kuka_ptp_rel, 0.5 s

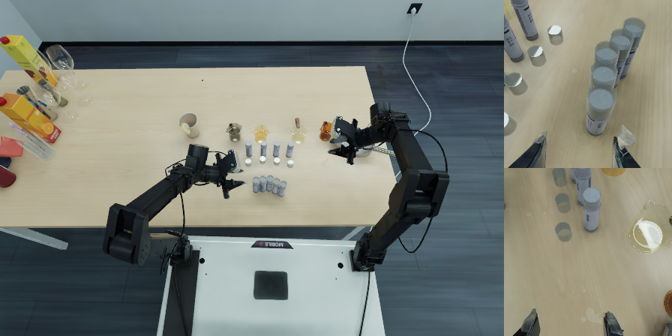R joints -4 98 82 -63 -42 -76, 357 -211 151, 16 66 -74, 97 -24 -1, 43. L joints -16 72 37 -17 46 44, 251 107 110, 21 -81 -54, -97 -26 2, 44. Camera -159 45 957, 47 3 -88, 3 -100 -1

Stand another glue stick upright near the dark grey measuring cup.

R: PTP_REL {A1 0.10, A2 -0.03, A3 -0.04, A4 0.09, A5 0.02, A6 0.13}
R: GRIP(44.0)
L: PTP_REL {A1 1.14, A2 4.61, A3 -4.78, A4 7.60, A5 2.28, A6 2.61}
L: GRIP(44.8)
